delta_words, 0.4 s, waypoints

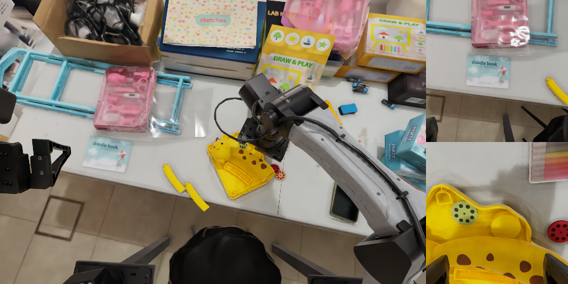R 126 580 161, -3 100 0, 89 3 -45, 73. L -290 346 89, 1 88 48, 100 2 -5, 98. Camera 659, 1 96 28, 100 -1 0

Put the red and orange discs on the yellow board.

R right 74 down 20 near 56 tipnear 6 cw 27 tipleft 1 open 1
